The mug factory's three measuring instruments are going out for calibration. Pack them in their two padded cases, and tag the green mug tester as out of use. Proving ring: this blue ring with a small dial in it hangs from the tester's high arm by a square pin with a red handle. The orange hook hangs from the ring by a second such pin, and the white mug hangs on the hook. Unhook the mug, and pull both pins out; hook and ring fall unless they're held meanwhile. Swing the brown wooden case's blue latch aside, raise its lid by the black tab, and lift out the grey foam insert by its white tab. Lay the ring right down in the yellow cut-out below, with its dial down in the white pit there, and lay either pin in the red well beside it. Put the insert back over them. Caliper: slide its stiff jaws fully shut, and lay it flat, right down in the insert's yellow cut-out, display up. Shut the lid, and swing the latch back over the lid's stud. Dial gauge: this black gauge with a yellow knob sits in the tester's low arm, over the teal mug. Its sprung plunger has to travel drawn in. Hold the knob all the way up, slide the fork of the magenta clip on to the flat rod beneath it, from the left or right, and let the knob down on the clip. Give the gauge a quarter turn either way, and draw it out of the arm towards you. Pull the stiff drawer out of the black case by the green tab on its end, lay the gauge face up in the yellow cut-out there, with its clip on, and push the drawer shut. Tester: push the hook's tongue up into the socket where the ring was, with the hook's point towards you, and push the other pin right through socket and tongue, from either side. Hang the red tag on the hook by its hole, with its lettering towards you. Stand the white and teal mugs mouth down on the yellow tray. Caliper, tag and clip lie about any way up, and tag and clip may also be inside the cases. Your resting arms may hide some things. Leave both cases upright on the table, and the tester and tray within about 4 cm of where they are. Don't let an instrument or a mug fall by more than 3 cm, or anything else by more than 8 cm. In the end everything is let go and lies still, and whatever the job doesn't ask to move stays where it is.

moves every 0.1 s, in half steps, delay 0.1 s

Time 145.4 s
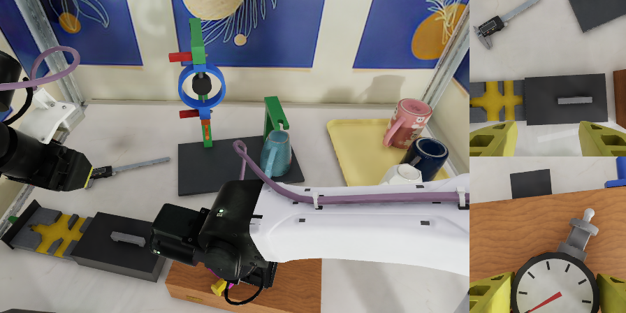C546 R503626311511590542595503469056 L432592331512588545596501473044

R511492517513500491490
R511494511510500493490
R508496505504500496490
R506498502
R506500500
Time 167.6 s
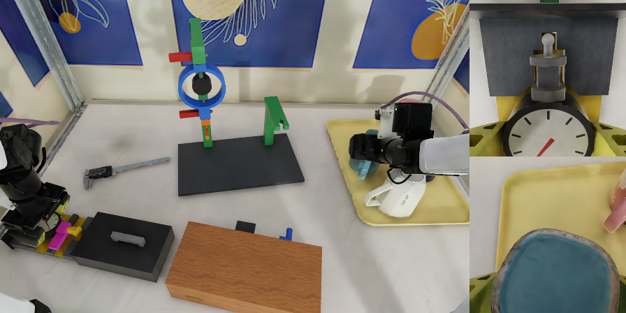C546 R586632389507562578600500491072 L397641336483598507522497597056

R500530504 L500518498494502498490
R500532502 L500518498
R500528500494500500490 L500514498
R500520498 L500508500
R500520494492500501490
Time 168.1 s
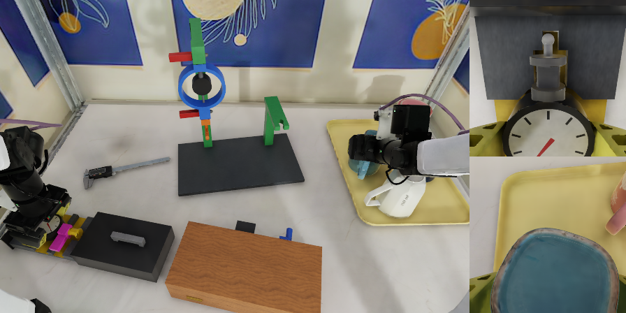C546 R586633390507561579600500491072 L397643336484599505522499597056

R500520494492500501490
R499520492492500501490
R499518492492500501490
R499518492492500501490
R499518492492500501490
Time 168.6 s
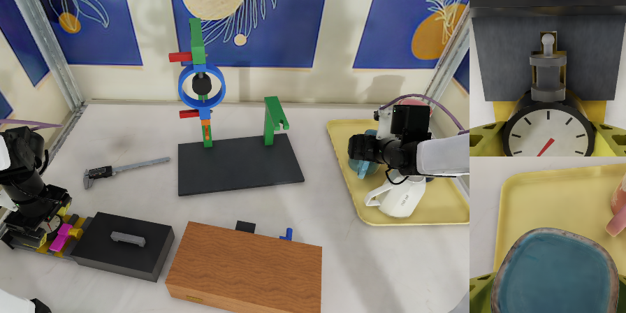C546 R586633390507561579600500491072 L397644336484599505523499597056

R499518492492500501490
R499518492492500501490
R499518490492500501490
R499518490492500501490
R499518490492500501490 L500504502
R499518490492500501490 L500510504
R499518490492500501490 L500516504
R499518490492500501490 L500518502
R499516490492500501490 L502520500
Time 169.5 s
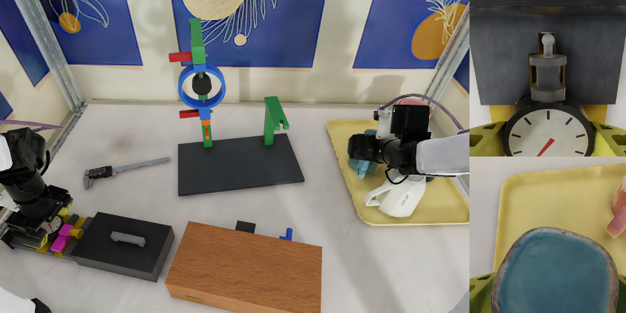C546 R586633390507561579600500491072 L396645337484599504523500597056

R499516490492500501490 L502518498
R499518490492500501490 L500512500
R499516490492500501490 L500506500
R499516490492500501490
R499516490492500501490
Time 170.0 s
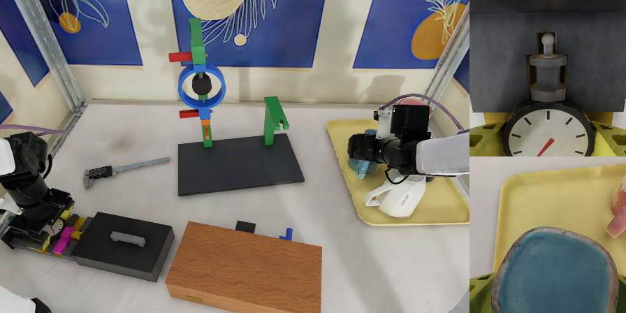C546 R586633390507561579600500491072 L396647337484599504523499597056

R499516490492500501490 L502504498
R499518490492500501490 L502504498
R499516490492500501490 L502504498
R499516490492500501490 L502502498
R499516490492500501490 L502502498
R499516490492500501490 L502502498
R499516490492500501490
R499516490492500501490
R499516490492500501490
R500510494496500500490 L502502498500500500514
R502502498500500500490 L502502498500500500510
R502504498498500500521 L502502498500500500506
R500506496498500500521 L502502496
R500504496498500500516 L503492490
